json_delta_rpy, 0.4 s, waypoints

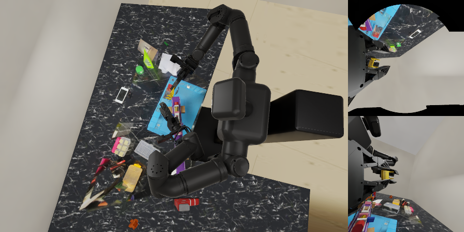R 327 -146 272, 30 90 31, 30 22 -93, 39. L 367 -13 295, 68 -71 -19, -3 -29 96, 51. Camera 245 211 1259, 4 -19 -98, -98 -21 0

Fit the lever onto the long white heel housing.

{"right": {"position": {"x": -31.6, "y": -12.2, "z": -13.9}, "rotation": {"roll": -8.5, "pitch": -23.2, "yaw": 7.5}, "grip": 0.29}, "left": {"position": {"x": -0.1, "y": 0.0, "z": 0.0}, "rotation": {"roll": 0.0, "pitch": -0.1, "yaw": 0.0}}}
